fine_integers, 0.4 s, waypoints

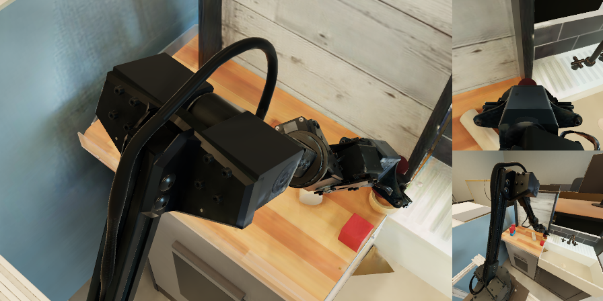R 402 -55 79, 71 -24 -67, -32 -95 0, 27. Camera 9 -132 657, 43 35 -83, 64 -77 0
40198,-5519,7932,27150,-4429,12128,2667

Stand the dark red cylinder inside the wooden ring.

40412,-5786,7275,27160,-4758,11914,0
